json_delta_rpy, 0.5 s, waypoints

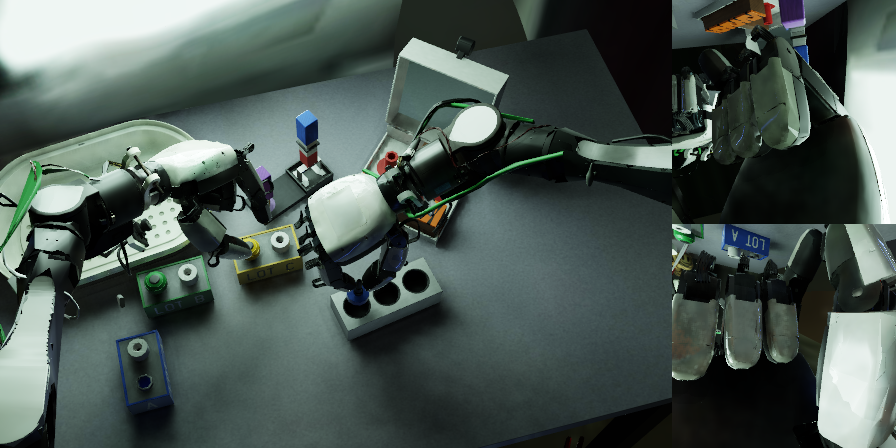R 386 -16 84, -67 19 -72, -25 -97 -3, 6, tips 42 89 65, 45 57 69, 24 75 5, 38 73 -10, 51 70 -25. L 485 88 115, -65 -64 -41, 72 -69 -5, 38, tips 34 -100 76, 37 -37 79, 22 -73 12, 37 -72 -1, 51 -71 -14. Camera -18 164 1008, 46 -17 -87, -35 -94 0

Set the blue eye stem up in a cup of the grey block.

{"right": {"position": {"x": 0.0, "y": -1.3, "z": -10.3}, "rotation": {"roll": -1.1, "pitch": 0.6, "yaw": -0.1}, "grip": 0.00, "thumb": {"thumb_x": 0.0, "thumb_y": 0.1, "thumb_z": 0.0}, "index": {"index_x": 0.0, "index_y": -0.1, "index_z": 0.0}}, "left": {"position": {"x": 16.8, "y": 5.3, "z": -18.1}, "rotation": {"roll": 10.5, "pitch": -13.5, "yaw": -2.6}, "grip": 0.46, "thumb": {"thumb_x": 0.0, "thumb_y": 0.2, "thumb_z": 0.0}, "index": {"index_x": 0.1, "index_y": -0.6, "index_z": -0.2}}}
